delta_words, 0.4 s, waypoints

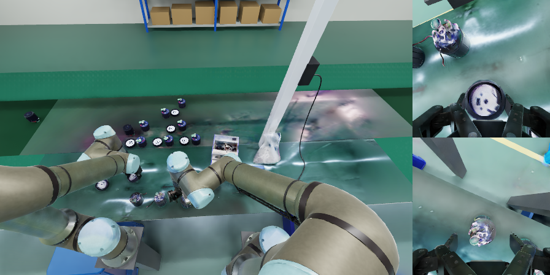R -88 835 326, 0 100 0, -89 0 -46, 87. L -377 887 457, 17 97 -15, -95 20 23, 66. Camera 926, 1 77 63, 100 -1 0

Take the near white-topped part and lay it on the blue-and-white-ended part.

R right 0 tipaway 0 open 1 L right 5 up 69 away 6 tipnear 10 tipright 24 close 18
